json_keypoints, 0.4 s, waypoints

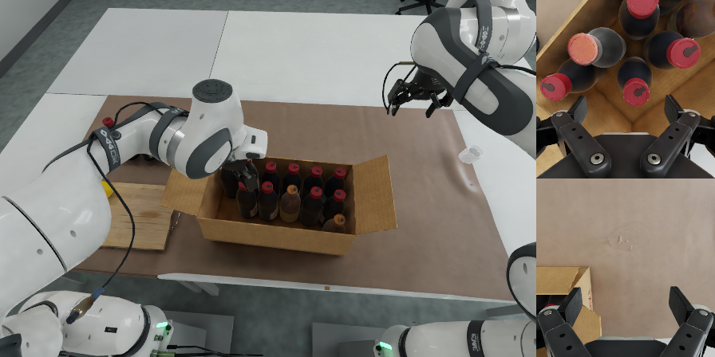R 550 -347 332, 0 -1 -100, -4 -100 1, 88. L 385 116 217, 8 -2 -100, -72 -69 -4, 88. Camera -7 -3 871, 52 5 -85, 7 -100 -1
{"right": {"points": [550.0, -345.4, 451.8, 552.7, -293.2, 331.1, 548.1, -400.7, 332.6]}, "left": {"points": [375.1, 118.0, 336.8, 345.9, 78.6, 214.8, 423.2, 153.2, 219.6]}}

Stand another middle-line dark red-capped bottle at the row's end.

{"left": {"points": [370.7, 113.9, 322.4, 338.8, 69.1, 203.0, 416.2, 143.9, 202.7]}}
